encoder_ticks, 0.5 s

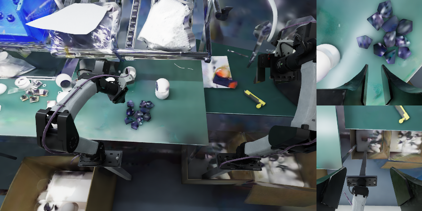R joints -12 84 110 -88 -6 -11, 265 -391 325, 47 0 -88, 0 -100 0, 87. L joints -8 81 59 -46 28 44, 283 246 133, 27 -50 -82, -85 -52 4, 26. Camera -172 37 886, 48 2 -87, 3 -100 -1
1908,3006,3299,1044,1983,1924,87,1956,2964,2721,1524,2362,2552,26

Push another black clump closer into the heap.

1908,3006,3299,1044,1983,1924,87,1915,2945,2624,1734,2177,2217,26
